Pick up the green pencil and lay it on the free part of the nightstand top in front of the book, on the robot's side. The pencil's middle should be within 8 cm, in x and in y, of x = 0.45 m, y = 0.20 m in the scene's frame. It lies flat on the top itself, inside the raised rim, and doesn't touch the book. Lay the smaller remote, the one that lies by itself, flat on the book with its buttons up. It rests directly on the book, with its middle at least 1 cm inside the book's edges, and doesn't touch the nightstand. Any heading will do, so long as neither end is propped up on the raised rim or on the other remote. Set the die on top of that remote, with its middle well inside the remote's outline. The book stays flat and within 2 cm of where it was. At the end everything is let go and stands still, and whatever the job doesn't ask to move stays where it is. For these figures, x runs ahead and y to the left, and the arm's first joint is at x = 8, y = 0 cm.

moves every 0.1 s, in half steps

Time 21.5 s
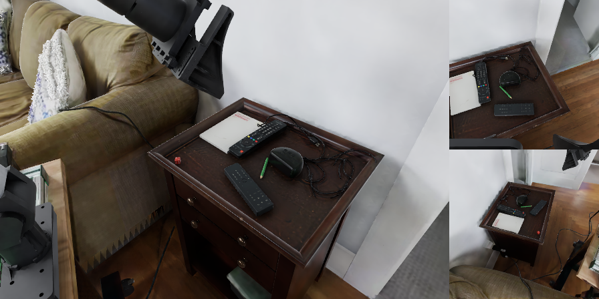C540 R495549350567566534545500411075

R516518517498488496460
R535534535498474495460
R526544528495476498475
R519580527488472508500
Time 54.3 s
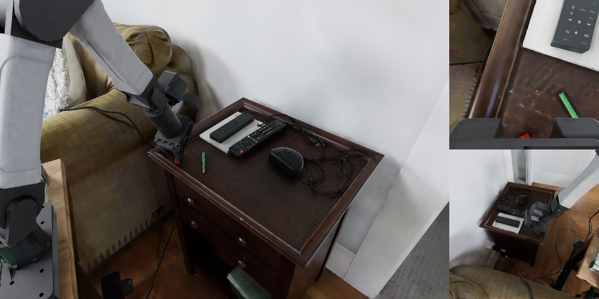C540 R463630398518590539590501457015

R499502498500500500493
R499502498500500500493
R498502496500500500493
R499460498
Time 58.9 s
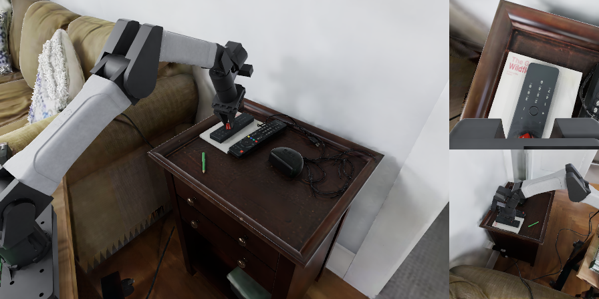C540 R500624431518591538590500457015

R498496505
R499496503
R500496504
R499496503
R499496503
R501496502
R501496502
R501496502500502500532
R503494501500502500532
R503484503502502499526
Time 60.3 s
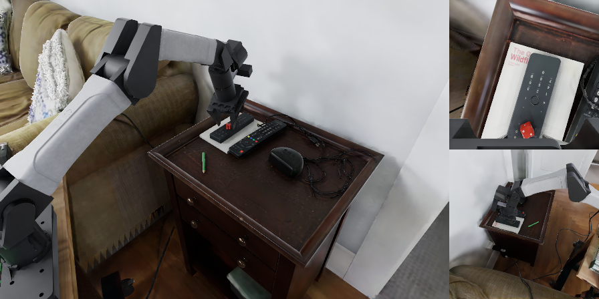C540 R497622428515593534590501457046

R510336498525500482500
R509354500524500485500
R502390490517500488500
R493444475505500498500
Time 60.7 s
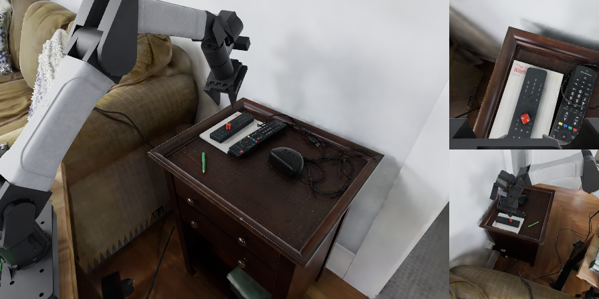C540 R497604428521588542590499457046

R484480459
R487482462497500503500
R494466472
R503448481505500498500
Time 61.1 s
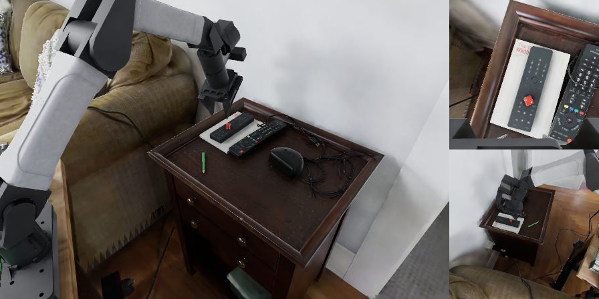C540 R493608422517591537590500457046

R506444484507500497500
R504448485507500497500
R500456480
R500462480504500498500
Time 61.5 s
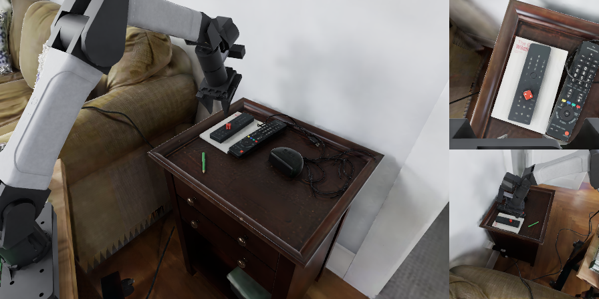C540 R492606419517592536590500457046

R503460488
R507458492507500497500
R508458494507500497500
R508458494507500497500
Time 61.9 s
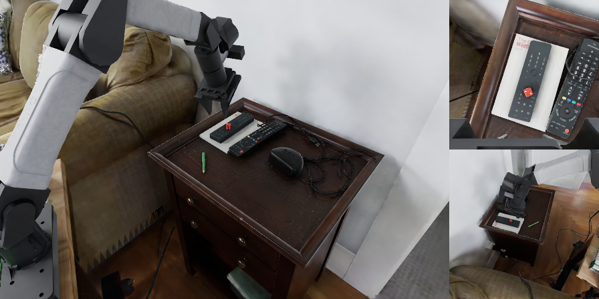C540 R492606419516592536591501457046

R507460497507500497500
R507460497507502497500
R508464499507502497500
R504478498
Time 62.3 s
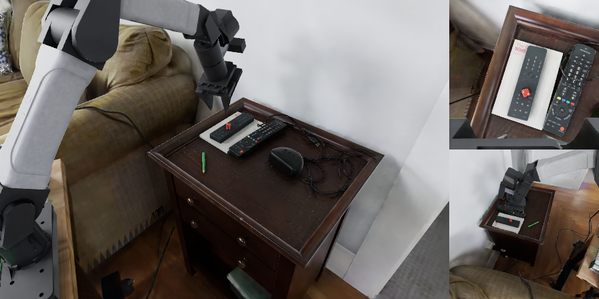C540 R493601418518590539590500457046

R499496498
R497508499
R498510501
R501506502
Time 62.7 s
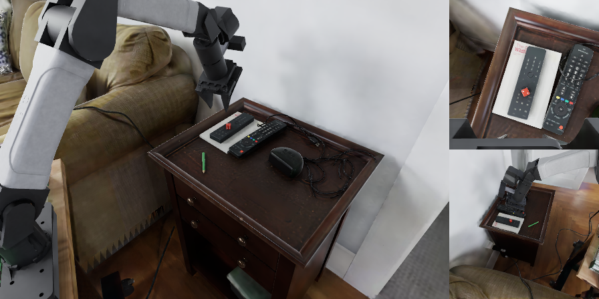C540 R493600418518590539590501457046

R501506502
R501506502
R501506502
R501506502
R501506502
R501506502
R501506502
R501506502
R501506502
R501506502
R500506500
R501504502
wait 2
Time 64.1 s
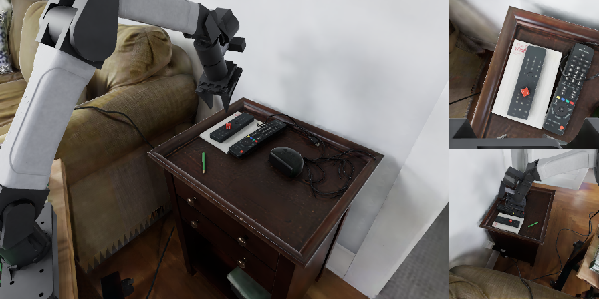C540 R493601418518590539590501457046

hold
R501496502
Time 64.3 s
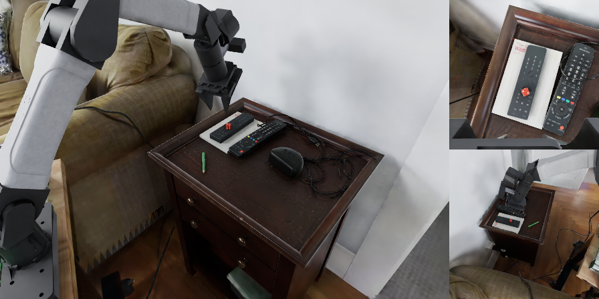C540 R493601418518591539590501457046

done
